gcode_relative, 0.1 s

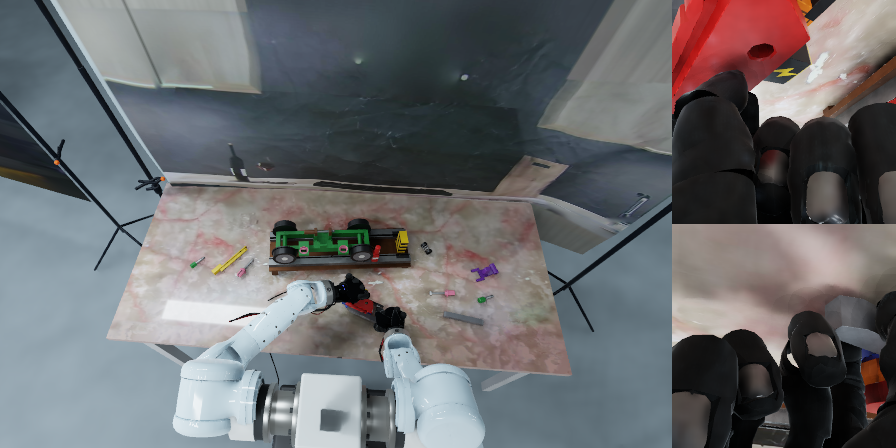R 329 -142 9, 16 48 -86, -93 36 3, 12, tips -23 -129 201, -1 -151 184, -7 -127 125, 12 -123 117, 18 -112 91. L 381 -90 52, -22 -49 -84, 68 -69 23, 0, tips 8 140 202, 14 135 183, 4 121 123, 13 120 110, 29 119 94. Camera -91 -23 1274, 54 3 -84, 5 -100 0

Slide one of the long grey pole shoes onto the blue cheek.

T1 G91 G1 X0.0 Y0.0 Z0.0 A0.1 B0.1 C0.2 S26.0
T1 M100 (thumb) -5.0 3.6 0.5
T1 M100 (index) -3.1 -4.7 3.3
T2 G91 G1 X-0.6 Y-0.1 Z0.2
